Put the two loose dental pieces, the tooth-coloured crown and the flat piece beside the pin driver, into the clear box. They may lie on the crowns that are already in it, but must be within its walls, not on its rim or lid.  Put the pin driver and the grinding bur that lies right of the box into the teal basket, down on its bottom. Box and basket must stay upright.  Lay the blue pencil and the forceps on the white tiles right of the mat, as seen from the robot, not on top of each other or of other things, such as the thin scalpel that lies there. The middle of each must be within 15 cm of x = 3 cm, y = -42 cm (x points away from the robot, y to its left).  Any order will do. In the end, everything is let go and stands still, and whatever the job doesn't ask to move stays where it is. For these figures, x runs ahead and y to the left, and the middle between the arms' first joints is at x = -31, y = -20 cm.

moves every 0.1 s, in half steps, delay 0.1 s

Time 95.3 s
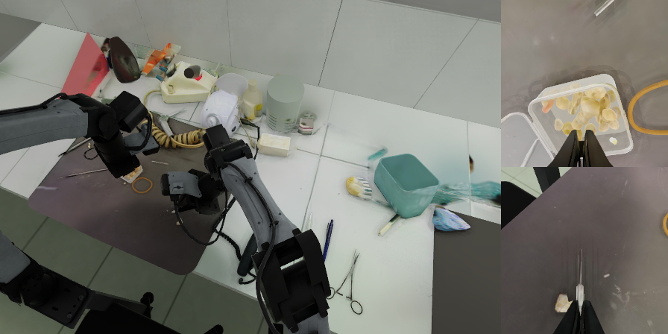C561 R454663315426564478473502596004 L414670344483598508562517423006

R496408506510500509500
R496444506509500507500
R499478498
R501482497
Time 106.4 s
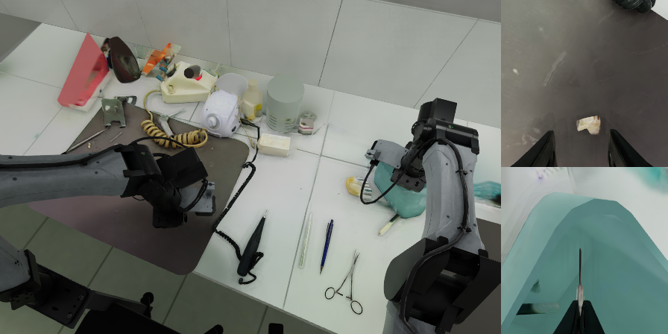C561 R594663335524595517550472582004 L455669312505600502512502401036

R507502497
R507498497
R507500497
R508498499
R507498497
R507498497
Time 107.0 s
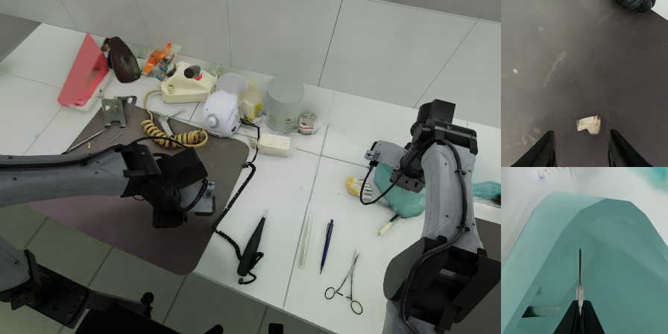C561 R594664335524596517550473582004 L455669312505600502512502401036

R507500497
R507500497
R507500497
R507500497
R507500497
R507500497
R506500498 L497502499501492502500
R506500498 L496506495499488503500
L494510496499482503500
L493512494499478503500
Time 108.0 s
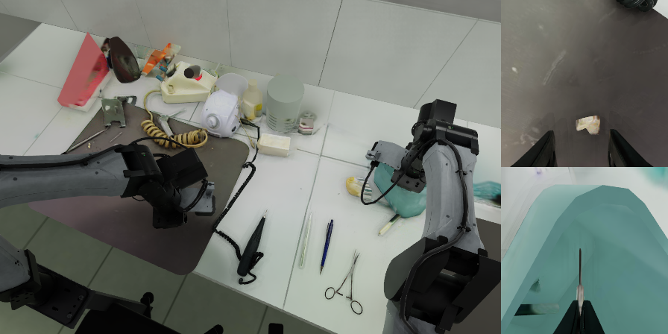C561 R595664335525595517550473582004 L454670311505600502514501401036

L493512494498482505500
L496514495498488505500
L497512497498492505500
L496512495498496505500
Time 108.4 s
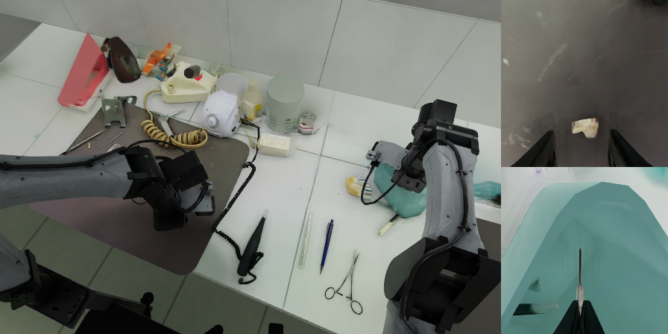C561 R595664335525595517550473582004 L453672311502600501520500402036

L496512495498496505500
L497510497500496504500
L497512497498496505500
L496514495498496505500
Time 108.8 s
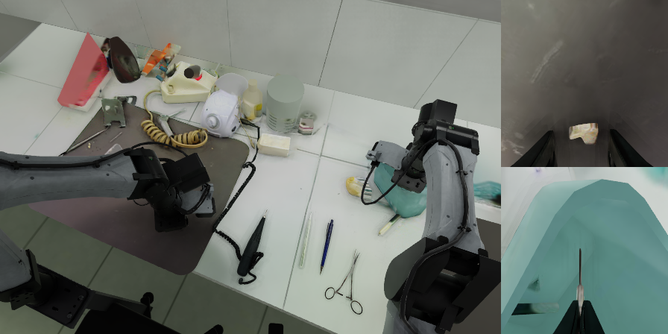C561 R595664335525595516550473582004 L453674311500600499521499402036

L497512497
L500500500500500500500
hold
L500498500
L500496500
L500494500
L499492498
L500492500
L500492500500500500495
L500492500500500500495
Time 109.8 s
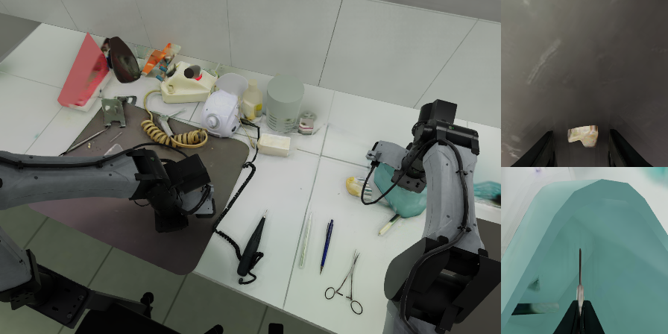C561 R595664335525595516550473582004 L453675310499600499521499402035

L500492500500500500493
L500492500500500500493
L500492500500500500493
L503492501501500497493
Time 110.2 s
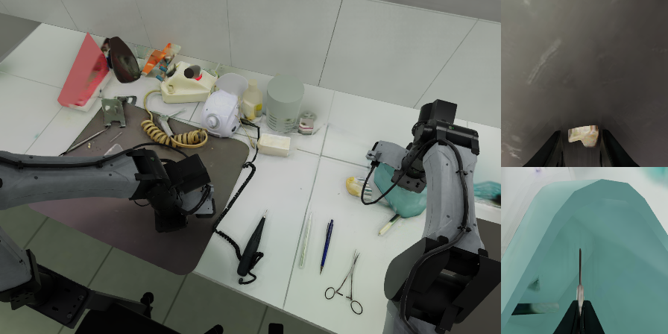C561 R595664335525595516550473582004 L452675310499600499521499402025

L505492502501500497493
L504494500501500497493
L503494501501500497493
L503494501501500497493
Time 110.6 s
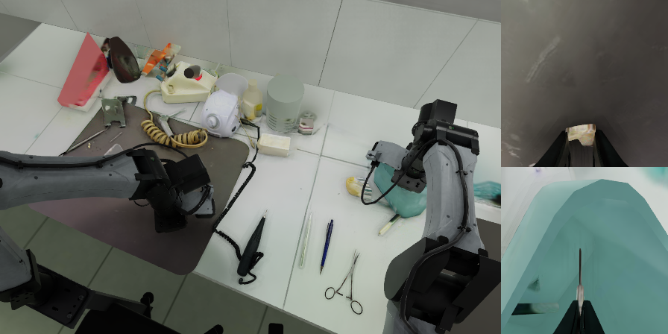C561 R595664335525595516550473582004 L452675310499600499521499402017

L502494499500500500495
L502492499500500500506
L503494501
L505494502
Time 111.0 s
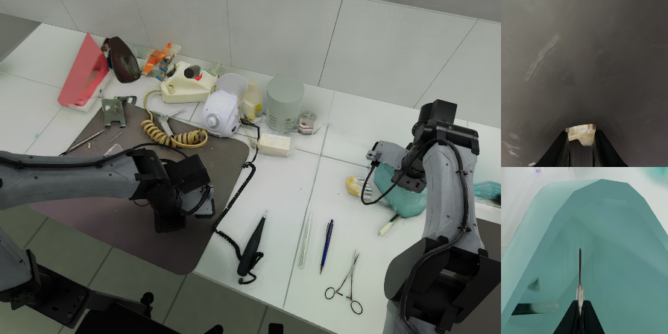C561 R595664335525595516550473582004 L452675310498600499521499402017

L505494502
L505494502
L505492502
L505494502
L505494502
L505494502
L505494502
L505494502
L505494502
L505494502
L505494502
L505494502
L505496502
L503496501
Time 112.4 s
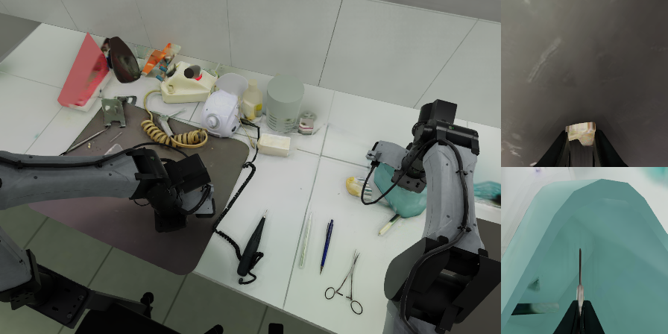C561 R595664335525595516550473582004 L453674310499600499521499402017

hold
hold
hold
R500500500500500500514
R500500500500500500509
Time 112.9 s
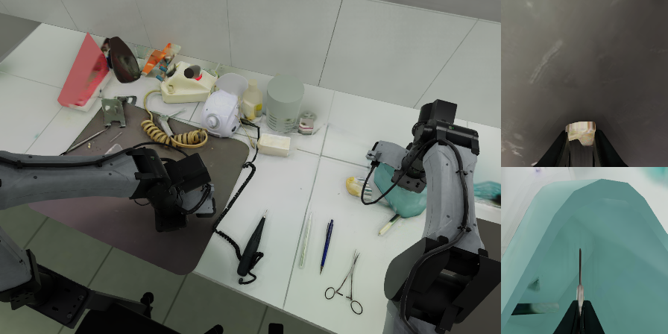C561 R595664335525595516550473582006 L453674311499600499521499402017

hold
hold
hold
hold
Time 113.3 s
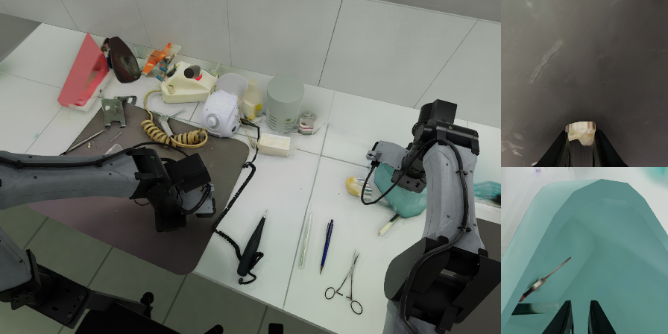C561 R595664335525595516550473582013 L453674311499600499521499402017

hold
L500476500
L500452500
L504426505
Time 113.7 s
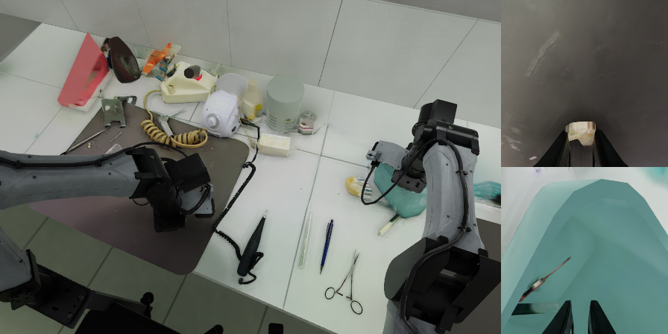C561 R595664335525595516550473582013 L452673310497600498521498402017

L508412509506500493500
L507416510506500493500
L488432529509498496500
L469444546510498498500
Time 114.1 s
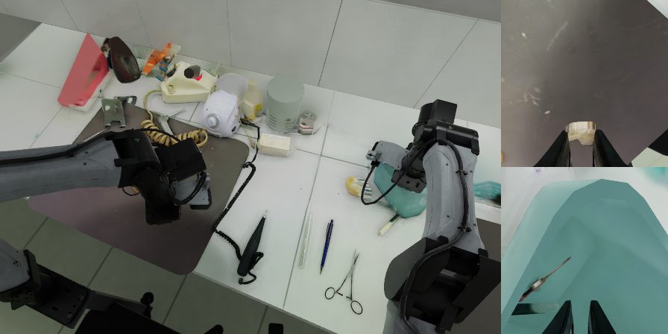C561 R595664335525595516550473582013 L452659310499600499521499402017

L455450558513500501500
L465464550513500501500
L462478553516502502500
L450488562517502504500
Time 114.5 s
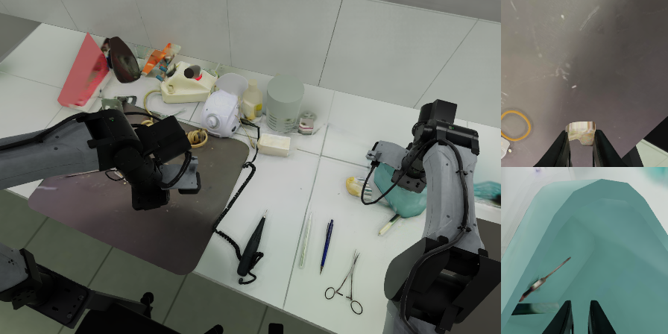C561 R595664335525595516550473582013 L447651316500600503522502403017

L433492572518500507500
L445498554515502509500
R500484500504500498500 L444508552513504510500
R498468501506500498500 L437516557515504509500
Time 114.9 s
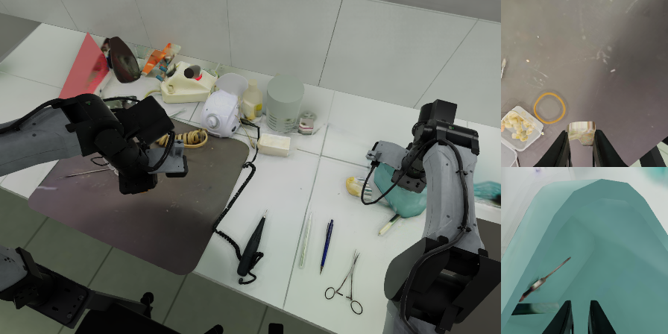C561 R595664335525595517550472582013 L440648325500600510523510403017

R499454498507500497500 L424518567517500510500
R499452498509500496500 L438514548512502512500
R496422500516500496500 L441514545512504512500
R494392501521500493500 L437520551511504511500
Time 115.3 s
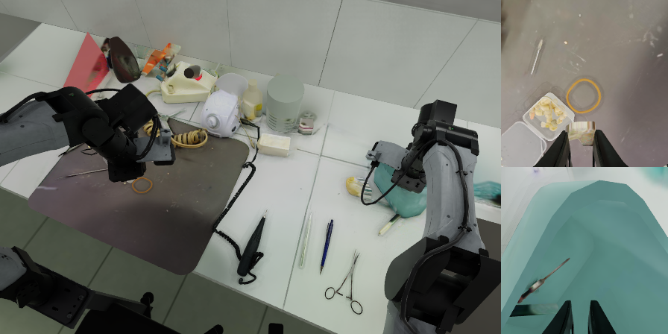C561 R595664335525595517550472582013 L432649334499599517524517404017

R490372502525498494500 L427522557512502512500
R467376505525498498512 L430528549506502515500
R442396507524496505512 L438536539502502514500
R423416507522496510506 L443544535500502515500
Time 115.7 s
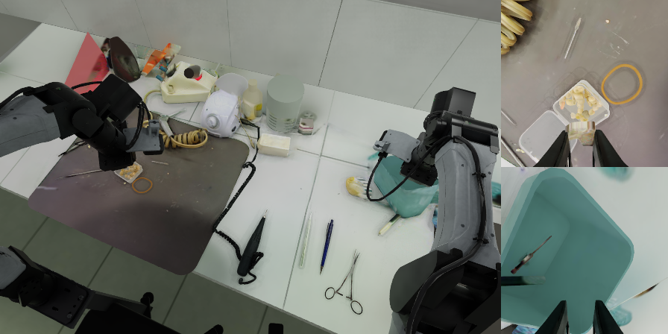C561 R595650335529592526550462578021 L424650343497597523524523406017

R428440509515494511500 L456542523497502514500
R412450513515492515500 L465556509489502515500
R403458511514492518500 L470566500484502518500
R389456510516492522500 L471576497479502518500
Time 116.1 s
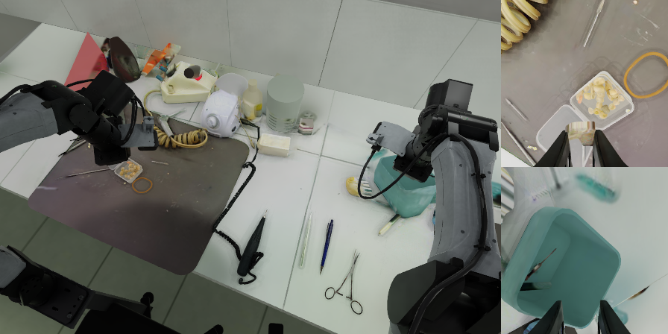C561 R587645336525592531551461576024 L420653347495597524522524406017

R405454512516492517500 L472566496483500516500
R405458512517492519500 L473558494484500513500
R402464509515492520500 L477554492486500513500
R390470508512492523500 L477558492484498513500
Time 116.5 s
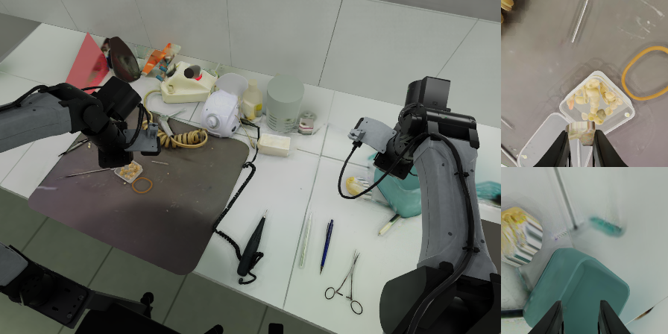C561 R575643338517592535552461576024 L419659346491598518520519404017

R405468506511492521500 L477554492486498513500
R403468507511492521500 L479548492488498512500
R400470505512492523500 L479542492489498511500
R388470506513492525500 L479544492488498512500
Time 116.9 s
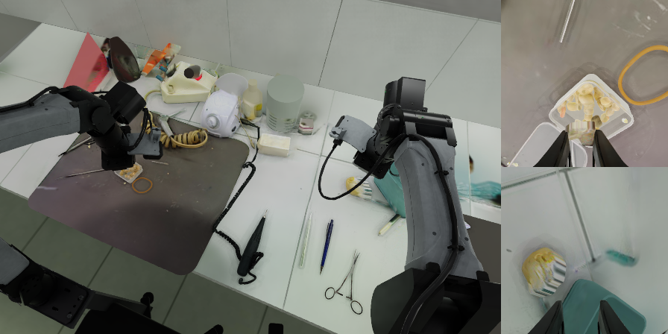C561 R563644339509592537554464576024 L418663346488598513520515403017

R404470504511492521500 L479540492489498511500
R403468502511492521500 L480534493491498510500
R401468503512492523500 L481528495492498508500
R389470504513492525500 L481528495492498508500
